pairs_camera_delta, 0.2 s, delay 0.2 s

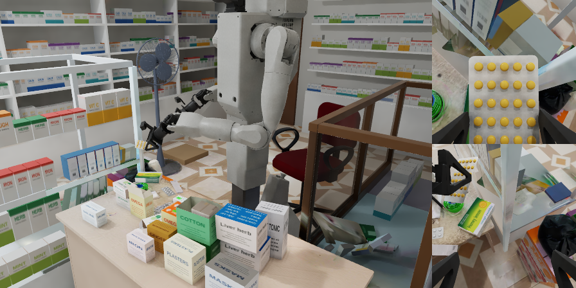R -226 -127 1881, -74 67 -7, -37 -32 87, 89. L -359 4 1752, -69 55 47, 1 -64 77, 64. Base. Head 0 66. Camera 813, 0 -94 -34

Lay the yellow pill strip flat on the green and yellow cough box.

R: position x=+0 y=+0 z=+0 rotation rx=-0.1 ry=-0.1 rz=+0.1 | L: position x=+19 y=+24 z=+36 rotation rx=-6.8 ry=+5.8 rz=-6.1 grip=-6 | base forward=+0 left=+0 turn_left=+0.0
